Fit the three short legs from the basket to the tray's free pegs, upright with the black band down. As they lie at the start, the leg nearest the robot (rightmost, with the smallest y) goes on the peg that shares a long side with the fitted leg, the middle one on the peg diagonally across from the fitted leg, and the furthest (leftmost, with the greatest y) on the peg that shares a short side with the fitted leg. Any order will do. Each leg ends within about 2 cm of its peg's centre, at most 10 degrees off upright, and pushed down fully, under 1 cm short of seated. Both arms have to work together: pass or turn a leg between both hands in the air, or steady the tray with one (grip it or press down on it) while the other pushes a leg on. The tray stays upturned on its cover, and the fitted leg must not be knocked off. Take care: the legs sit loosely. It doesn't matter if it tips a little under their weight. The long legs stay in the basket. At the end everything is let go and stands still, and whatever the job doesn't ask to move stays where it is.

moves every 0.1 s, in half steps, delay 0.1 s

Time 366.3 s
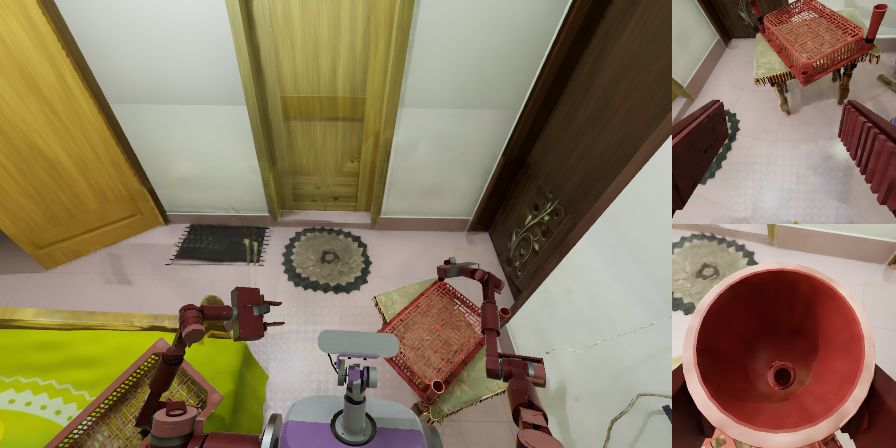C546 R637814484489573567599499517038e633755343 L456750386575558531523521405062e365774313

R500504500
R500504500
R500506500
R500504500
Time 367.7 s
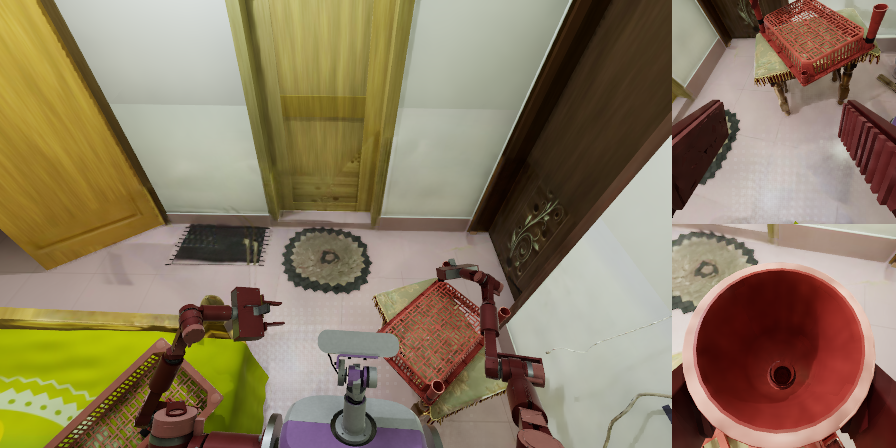C546 R637818484489574567599499517038e632755343 L456750386575558531523521405062e365774313

R500504500
R500504500
R500504500
R500504500
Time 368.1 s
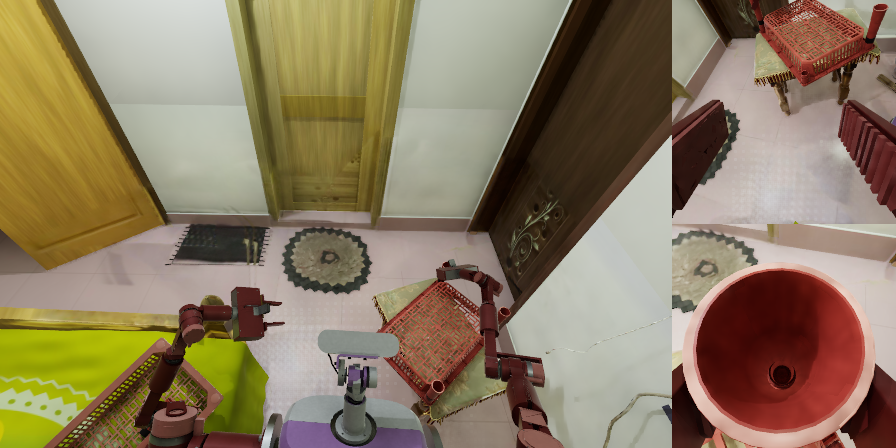C546 R638819484489574567599499517038e632754343 L456750386575558531523521405062e365774313

R500504500
R500506500
hold
R498502500
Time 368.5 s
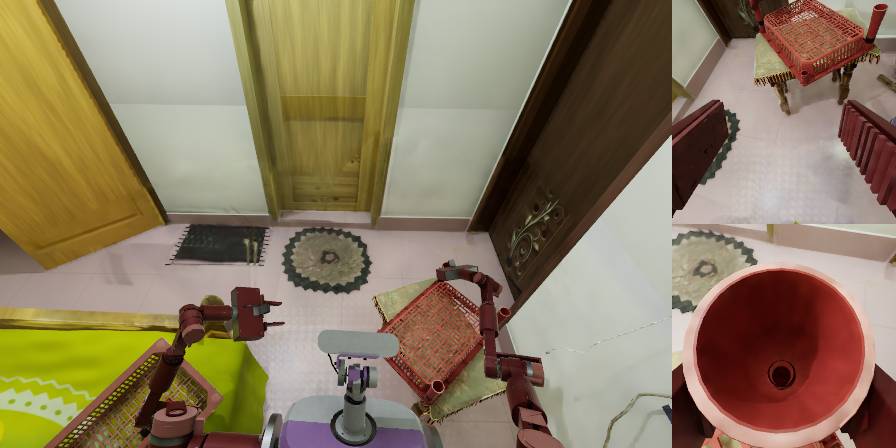C546 R638819484489574567599499517038e631754343 L456750386575558531523521405062e365774313

R500504500
R500504500
R500504500
R500506500
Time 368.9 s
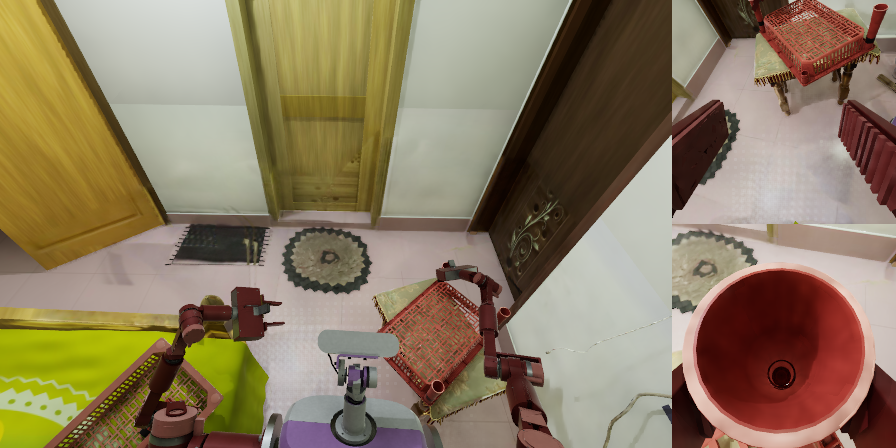C546 R638820484489573567599499517038e631754343 L456750386575558531523521405062e365774313

R500506500
R500504500
hold
R498504500
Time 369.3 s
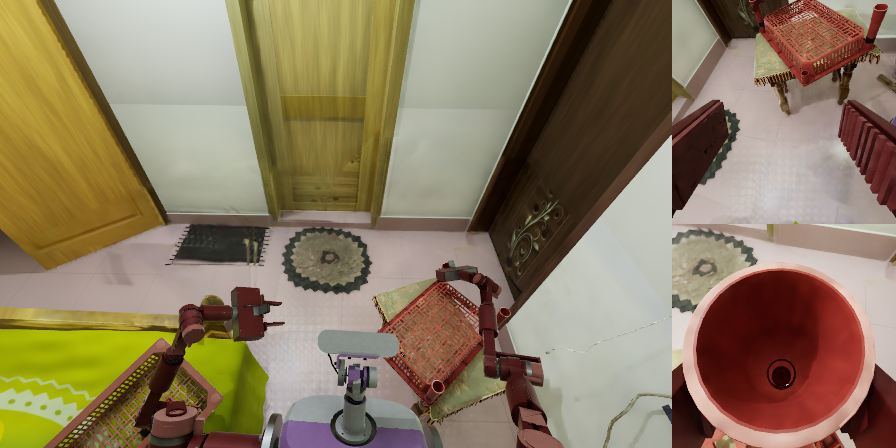C546 R638821484489574567599499517038e631754344 L456750386575558531523521405062e365774313

R498504500
R500504500
R500504500
R500504500
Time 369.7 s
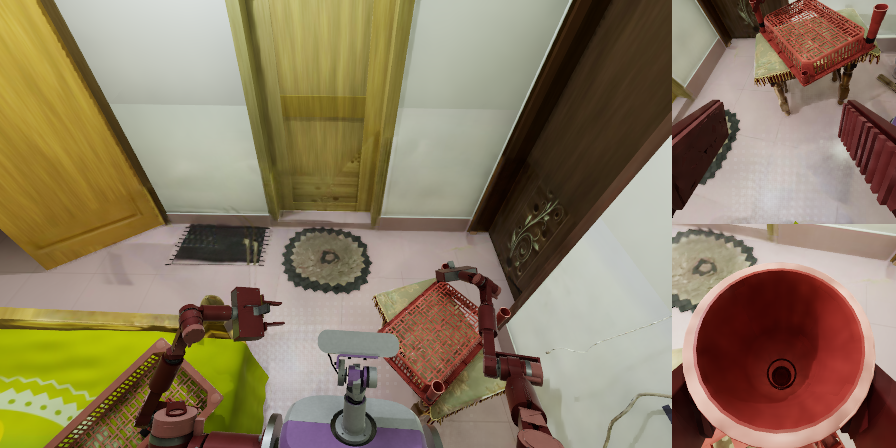C546 R638822484489574567599499517038e631754344 L456750386575558531523521405062e365774313

R500504500
R500504500
R500506500
hold
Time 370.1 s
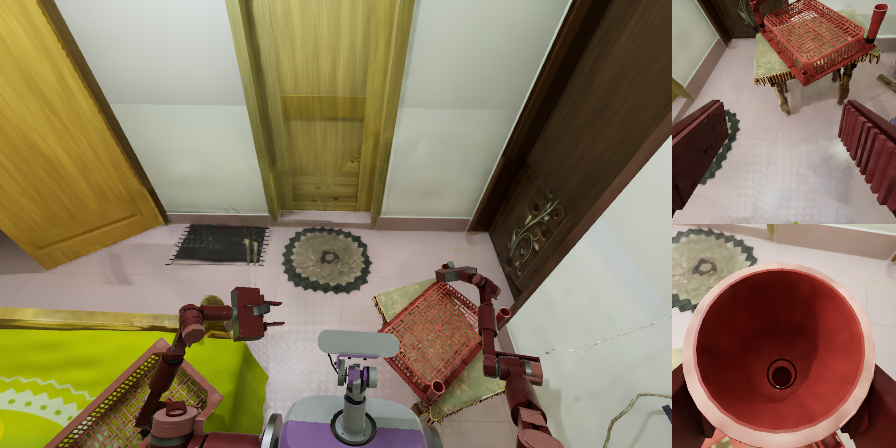C546 R638823484489574567599499517038e630754344 L456750386575558531523521405062e365774313

hold
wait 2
R500500500500500498531
R500500500500500498531
R500500500500500500523
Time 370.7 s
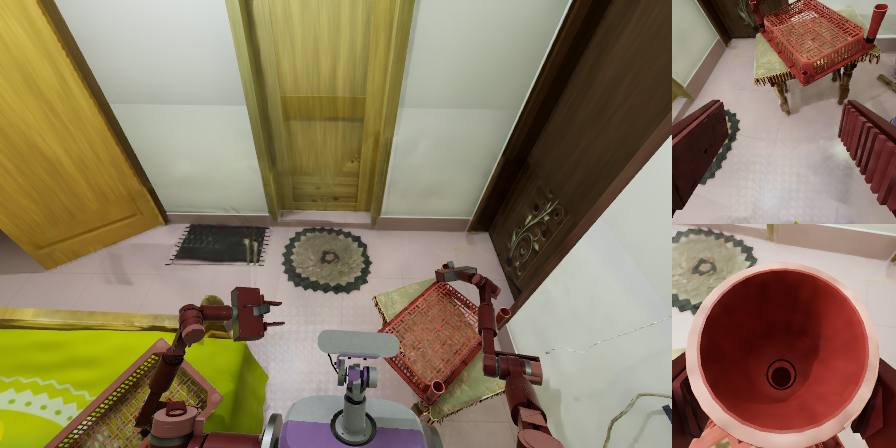C546 R638823485489574567599499517057e630754344 L456750386575558531523521405062e365774313

hold
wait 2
R500480498
R500464496
R502442494
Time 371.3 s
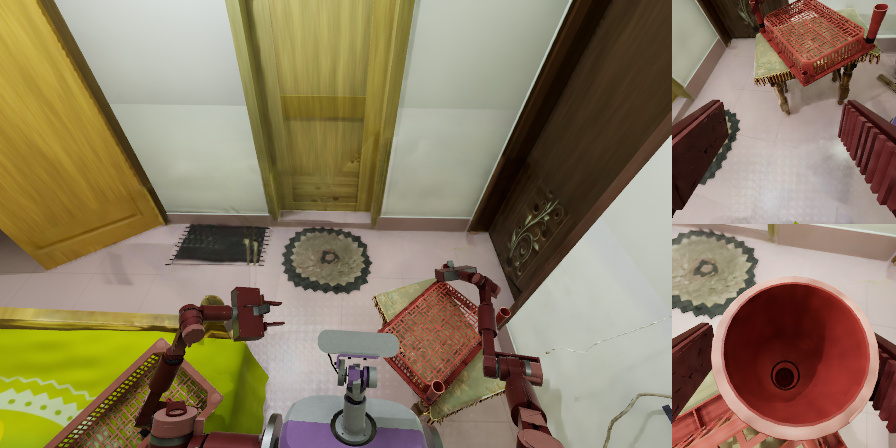C546 R637820484489573567599499517068e631754343 L456750386575558531523521405062e365774313

R504422494
R504420492
R504418492
R502454496
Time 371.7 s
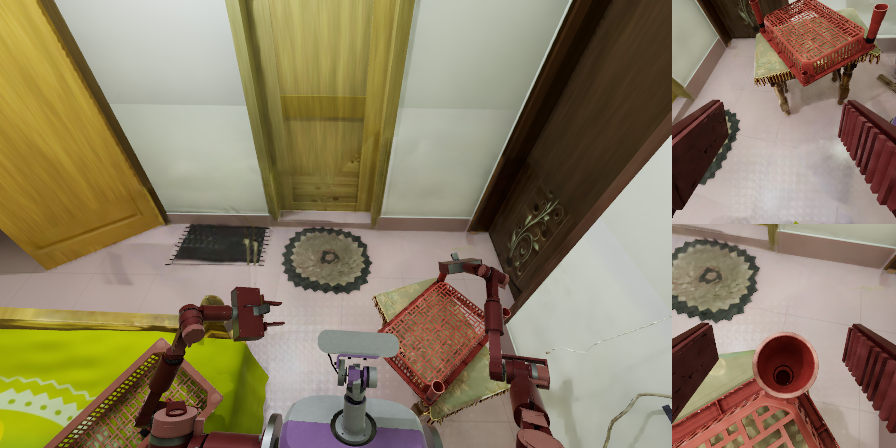C546 R637805483489573567599499517068e635755342 L456750386575558531523521405062e365774313

R502490500
hold
hold
hold
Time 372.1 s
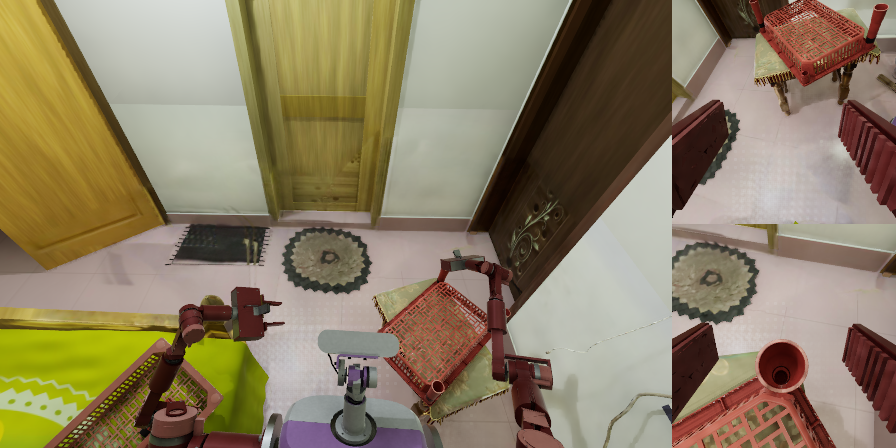C546 R638799483489573567599499517068e637754341 L456750386575558531523521405062e365774312

L484510505498496502500e497502490
L437538518494488506500e492508468
L375578525487476513500e486516439
L319616519477466519500e481518413
L271644489467462526500e478514391
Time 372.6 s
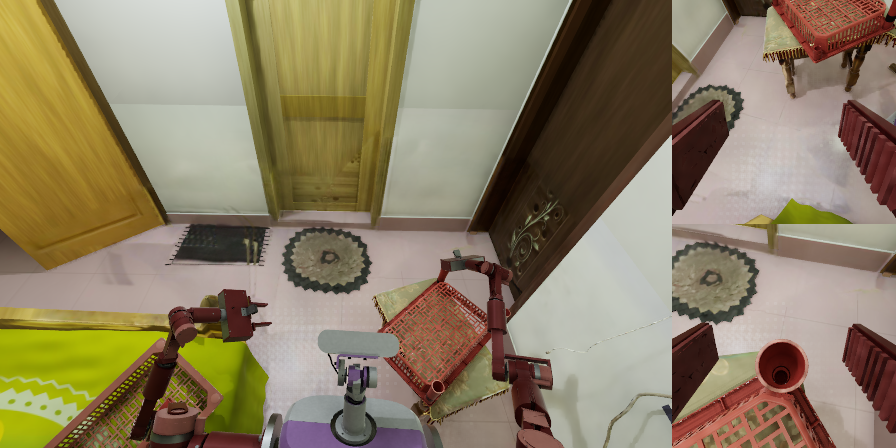C546 R638799483489573567599499517068e637754341 L437762390567566536533516407062e363776303

L236658445460460528500e475506377
L223656394456460529500e474496367
L231642345449462527500e476486367
L251614312447464525500e479474377
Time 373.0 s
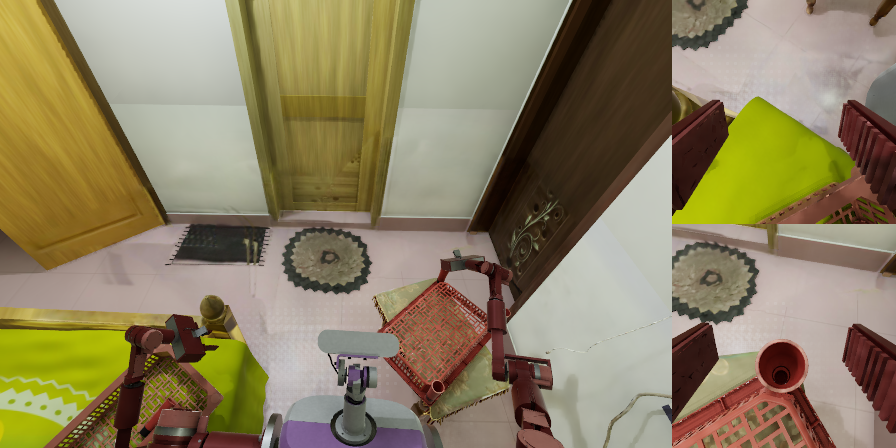C546 R638799483489573567599499517068e637754341 L380794375540587528558500418062e358776278

L286580298451468521500e484470389
L331546312459474516500e487468409
L383524349467480510500e490472432
L435512408480488505500e494482462
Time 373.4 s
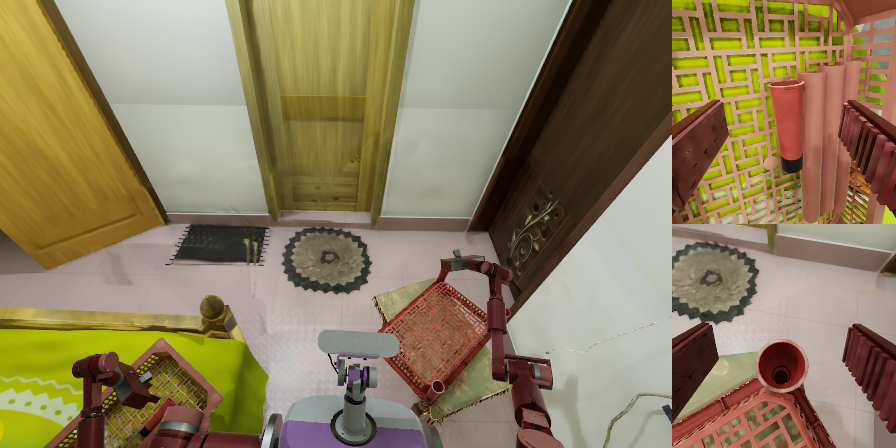C546 R638799483489573567599499517068e637754341 L338810335524597503575484436062e354771257

L478504465494496502500e499494484
L496500494
hold
hold
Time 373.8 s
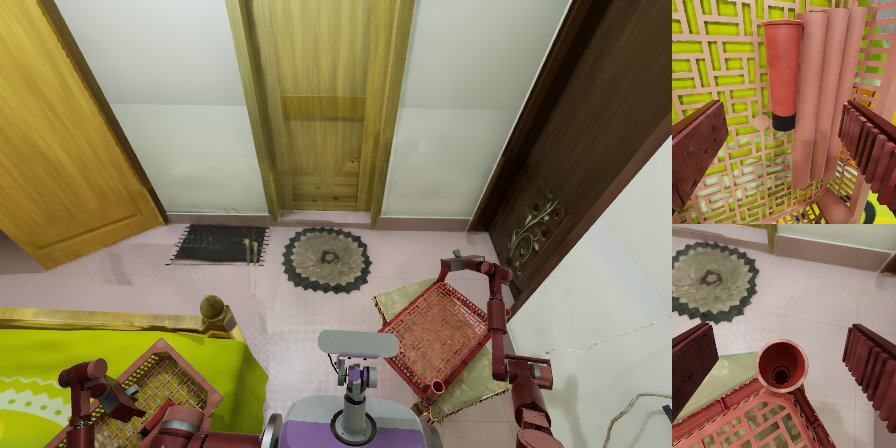C546 R638799483489573567599499517068e637754341 L332811327522598498578482440062e354769253

hold
L502528498496502496500e500500500
L504586494491502486500e500500500
L505628484487500481500e502500498
L505606480489498487500e502502498
L503546488496498494500e504502498
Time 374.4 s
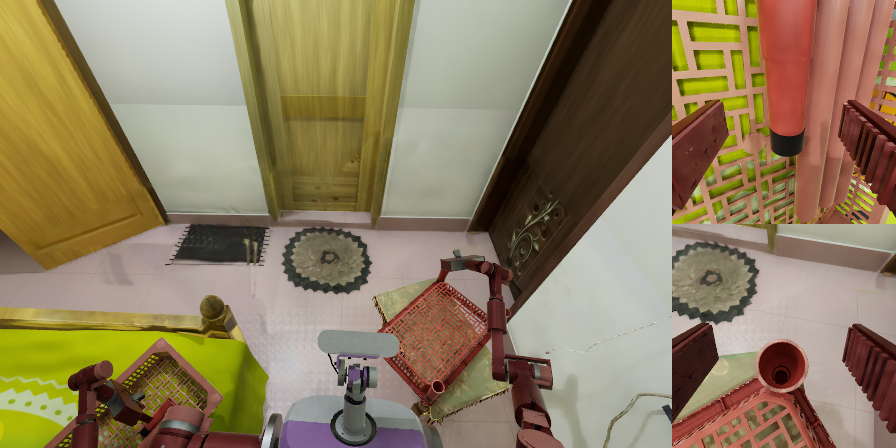C546 R638799483489573567599499517068e637754341 L333829325530595492575471440062e354769253

L502510498
hold
hold
hold
L504508496500502500488
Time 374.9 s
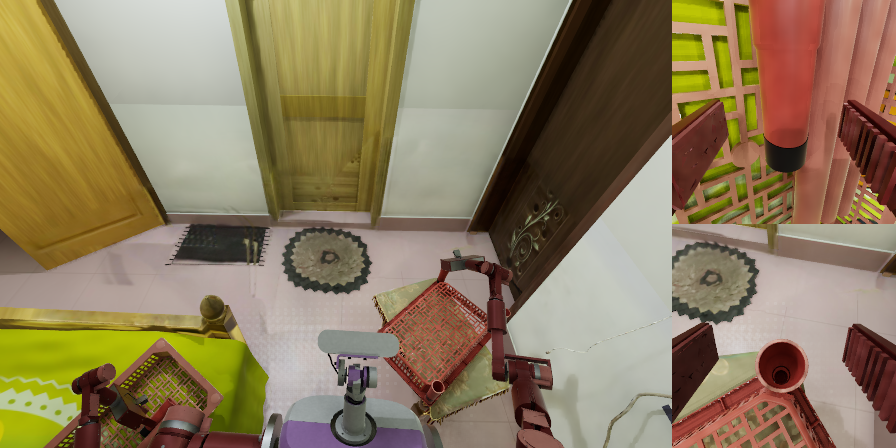C546 R638799483489573567599499517068e637754341 L333833324532594491575469441062e354769252

L508516494500504500488
L508520494
L508522496
L506518498
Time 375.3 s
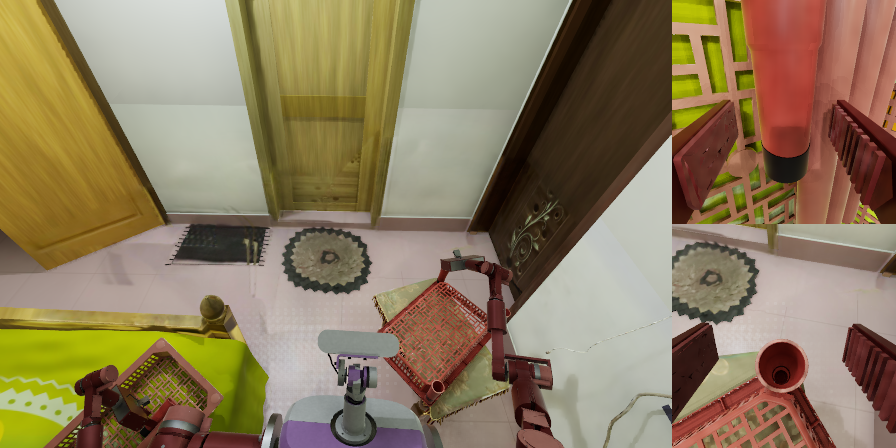C546 R638799483489573567599499517068e637754341 L334835323532594491574470440051e355770252

L506516500
L504514498500500500494
L504510498500500500494
L502504500498500500460
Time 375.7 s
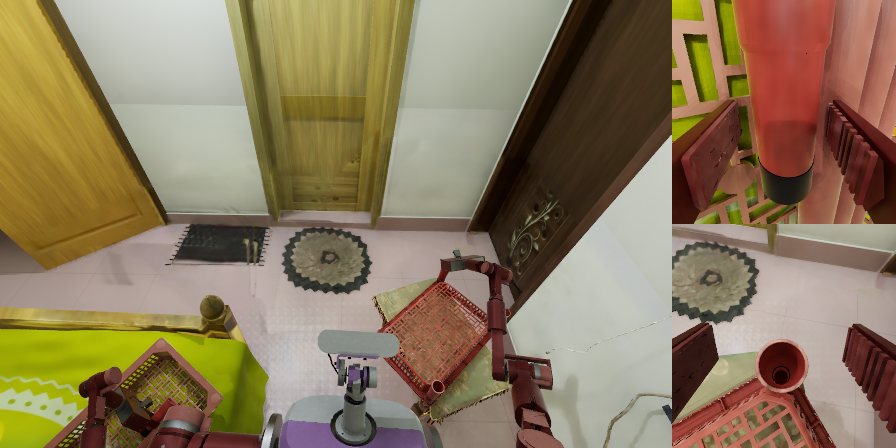C546 R638799483489573567599499517068e637754341 L336839323532594491574470440046e356771251

L500502500498500500460
L500500500500498500467
L500500500500498500467
L498500500500500502467
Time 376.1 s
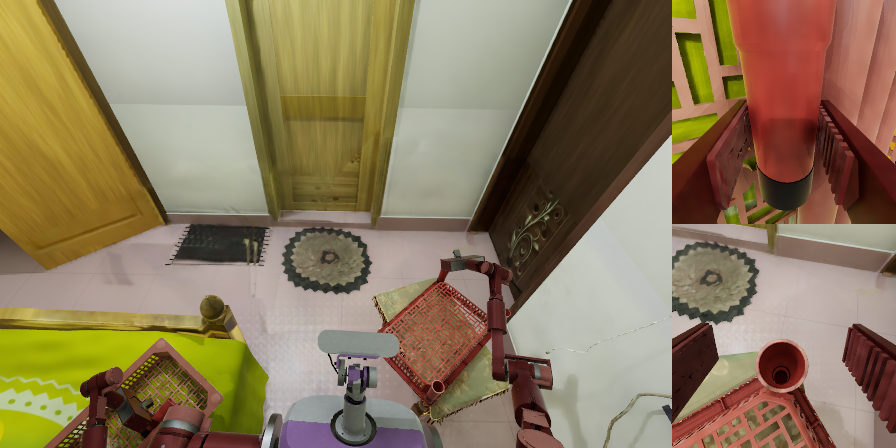C546 R638799483489573567599499517068e637754341 L336839323532594490573469439034e356771252

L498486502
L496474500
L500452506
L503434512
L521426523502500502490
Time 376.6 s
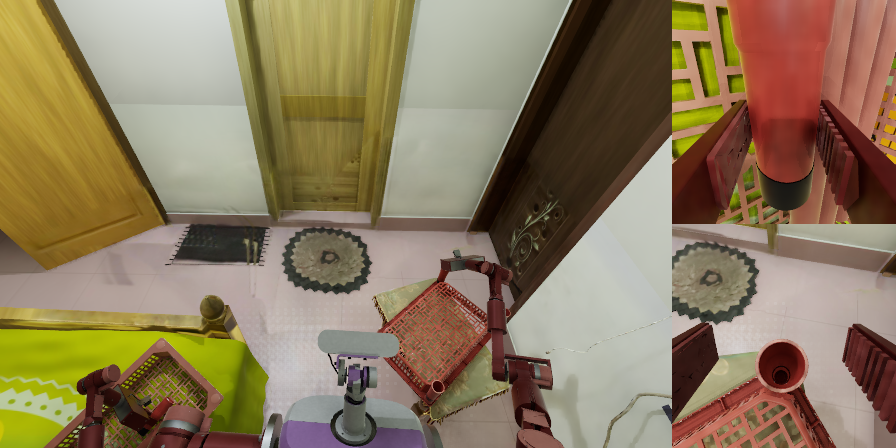C546 R638799483489573567599499517068e637754341 L336834323531594490574469440034e355770251

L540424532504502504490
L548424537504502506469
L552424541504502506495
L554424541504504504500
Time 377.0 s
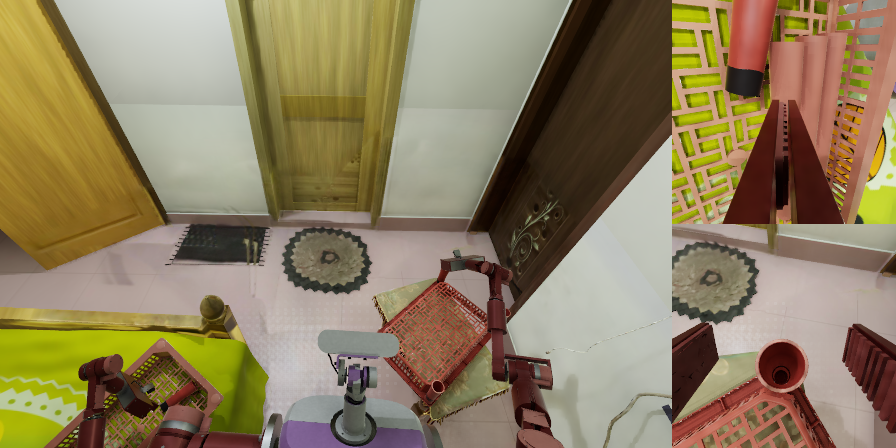C546 R638799483489573567599499517068e637754341 L344815330528596492575473439000e353769255

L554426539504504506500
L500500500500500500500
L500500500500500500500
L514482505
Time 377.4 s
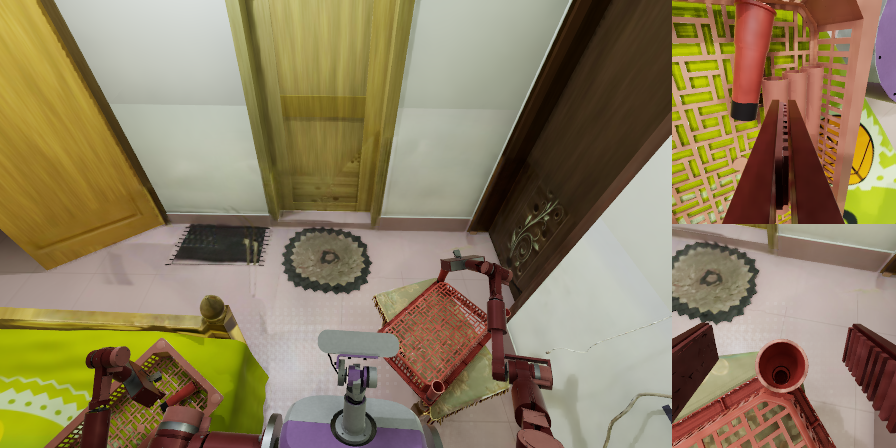C546 R638799483489573567599499517068e637754341 L351807335527596493574475438000e352769260

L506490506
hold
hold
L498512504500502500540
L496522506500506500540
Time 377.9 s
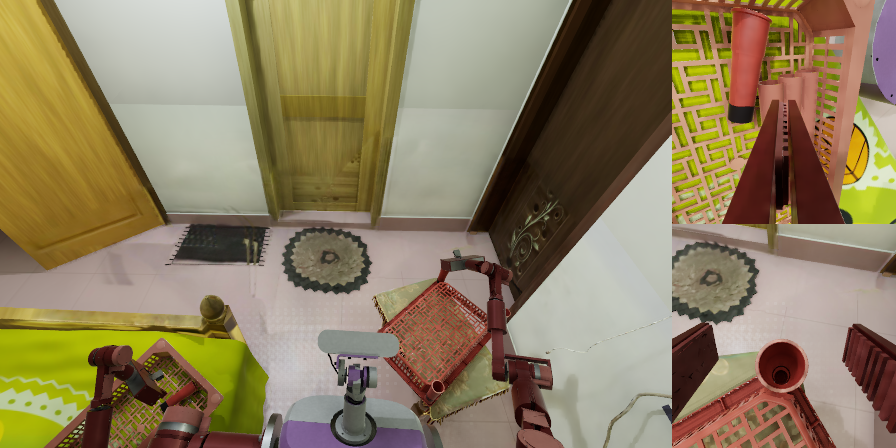C546 R638799483489573567599499517068e637754341 L352805336526596494574476437009e351769261

L494526506498506498539e488486495
L496522504498504498517e486482493
L494522504500506500500
L494524504500508500500
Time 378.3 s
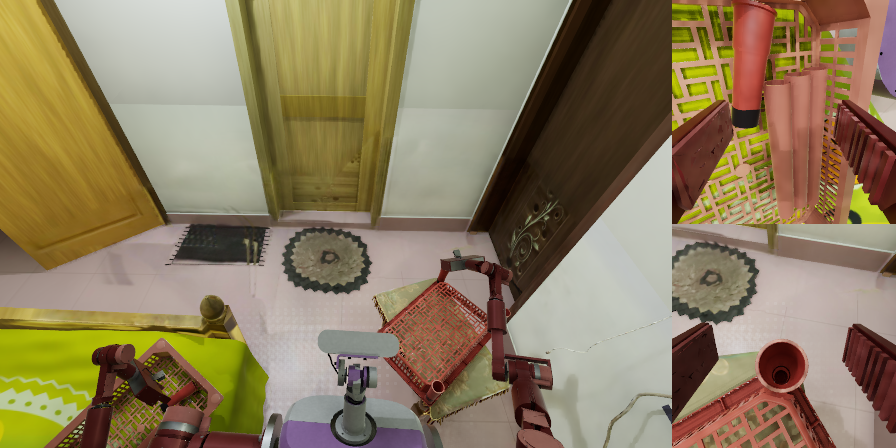C546 R638799483489573567599499517068e637754341 L351810337526596492571475435056e350768260

L494524506500506500500
L494526506500506500500
L494526506498506500500
L494524506498506498500
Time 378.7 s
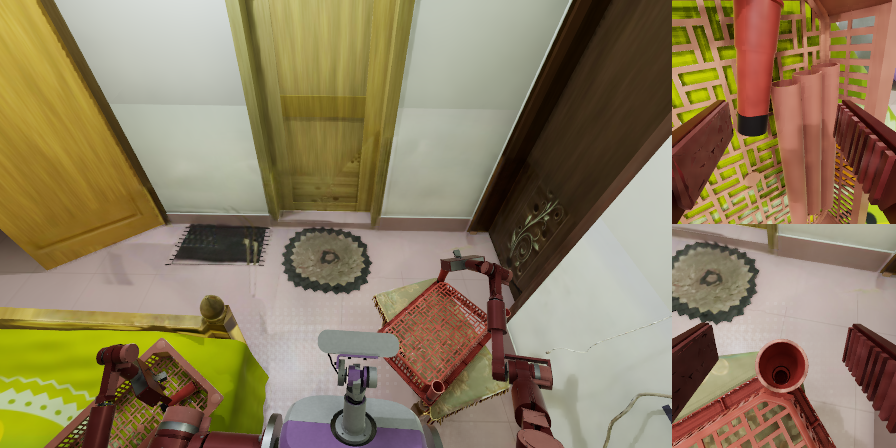C546 R638799483489573567599499517068e637754341 L350816338526596490568474431056e350768261

L496522506
L496516504500504500500
L496514504
L496516504500504500500
